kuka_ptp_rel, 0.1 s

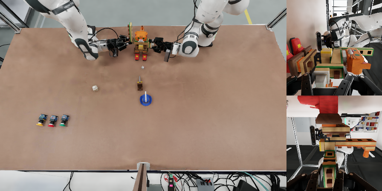R joints 28 35 13 -163 126 73 -20, 125 -87 160, 1 98 21, -100 2 -2, 32. L joints -34 24 -11 -155 -118 95 92, 135 55 141, -24 -97 1, 1 0 100, 63. Camera 826 28 928, -33 -2 -94, 0 100 -2

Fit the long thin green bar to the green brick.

R: PTP_REL {A1 -0.01, A2 0.07, A3 -0.01, A4 0.03, A5 -0.07, A6 0.04, A7 0.02}
R: GRIP(0.0)
L: PTP_REL {A1 0.03, A2 -0.03, A3 -0.03, A4 0.01, A5 0.02, A6 -0.14, A7 -0.08}
L: GRIP(77.7)
